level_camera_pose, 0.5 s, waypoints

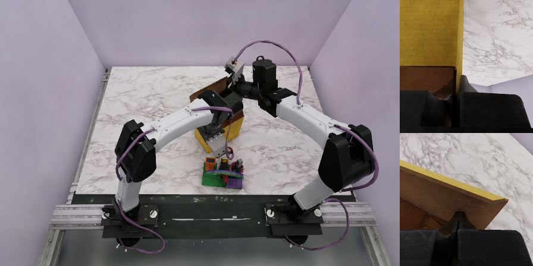R 88 628 519, -76 40 51, 56 1 83, 0. L 4 693 413, -13 96 23, -84 1 -54, 2. Camera 848, 0 88 48, 100 0 0
R522657380424540551556501583000 L501673353487596523416501446002

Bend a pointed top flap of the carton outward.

R529658373425539553557500582000 L500674354486597522415500447000
